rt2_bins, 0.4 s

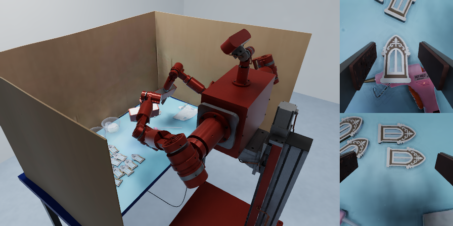R 583 -204 87, 47 -5 -88, -12 -99 -1, 94. L 554 -41 58, 34 -31 -89, -59 -81 6, 50. Camera -256 804 924, 49 -67 -56, -81 -59 0

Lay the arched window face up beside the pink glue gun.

0 128 127 127 129 128 129 1 128 128 125 128 128 128 119
